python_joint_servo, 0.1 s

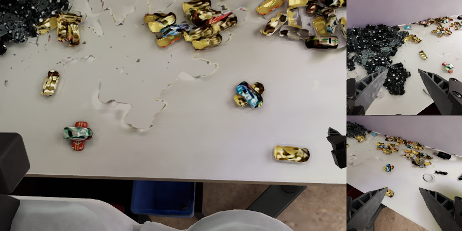R joints 4 43 -31 -128 49 23 23, 265 -369 187, 63 24 -74, 40 -92 5, 69. L joints 156 -21 -140 -94 -53 23 -41, 350 469 173, 59 -32 -74, -41 -91 6, 70. Camera -3 -202 864, 38 18 -91, 7 -98 -16
right.servo_j([0.067, 0.744, -0.542, -2.240, 0.861, 0.395, 0.402])
right.gripper.move(0.069)
left.servo_j([2.726, -0.373, -2.444, -1.632, -0.918, 0.409, -0.716])
left.gripper.move(0.070)

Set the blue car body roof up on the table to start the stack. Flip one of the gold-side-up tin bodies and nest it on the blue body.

right.servo_j([0.139, 0.472, -0.602, -2.296, 0.959, 0.678, 0.163])
right.gripper.move(0.057)
left.servo_j([2.699, -0.221, -2.349, -1.751, -1.089, 0.660, -0.452])
left.gripper.move(0.059)
